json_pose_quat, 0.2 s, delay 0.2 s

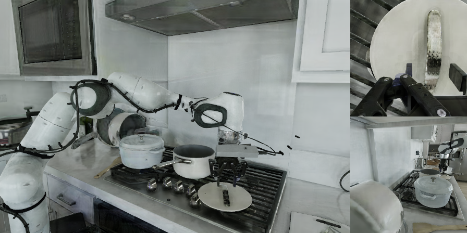R 637 -298 100, 0 0 -100, -81 59 0, 55. Camera 72 -816 489, 53 83 -17, 84 -54 0
{"arm": {"position": [0.637, -0.298, 0.100], "rotation": [0.002, 0.454, -0.891, -0.001], "gripper": 0.055}}

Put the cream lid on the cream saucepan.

{"arm": {"position": [0.633, -0.295, 0.085], "rotation": [0.000, 0.449, -0.893, -0.004]}}
